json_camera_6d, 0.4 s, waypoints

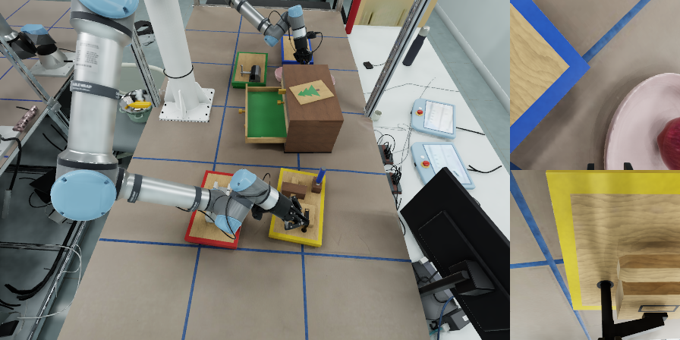R 178 186 950, 72 50 48, 19 -81 56, 12. L 307 -628 1595, 29 79 54, 61 28 -74, 30. Camera 1006, 1 -57 -82
{"right": {"position": [0.178, 0.186, 0.950], "rotation": [-0.669, 0.308, 0.676, 0.190, -0.809, 0.557], "gripper": 0.012}, "left": {"position": [0.307, -0.628, 1.595], "rotation": [0.737, -0.545, 0.400, 0.610, 0.279, -0.742], "gripper": 0.030}}

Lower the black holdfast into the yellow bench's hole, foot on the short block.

{"right": {"position": [0.178, 0.190, 0.955], "rotation": [-0.669, 0.307, 0.676, 0.190, -0.809, 0.556], "gripper": 0.000}, "left": {"position": [0.307, -0.628, 1.595], "rotation": [0.737, -0.545, 0.400, 0.610, 0.280, -0.742], "gripper": 0.030}}
